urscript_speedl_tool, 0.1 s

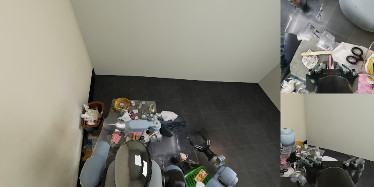R 451 951 351, -34 25 91, 93 -4 36, 103. L 123 1239 480, -10 98 16, -86 0 -51, 21. Camera 1253, 3 78 62, 100 -3 0

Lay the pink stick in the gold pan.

speedl(in_tool([0.000, 0.000, 0.000, 0.00, 0.00, 0.00]), a=5) # right
rq_move(0) # right
speedl(in_tool([0.008, 0.003, 0.007, 0.00, 0.00, 0.00]), a=5) # left
rq_move(255) # left
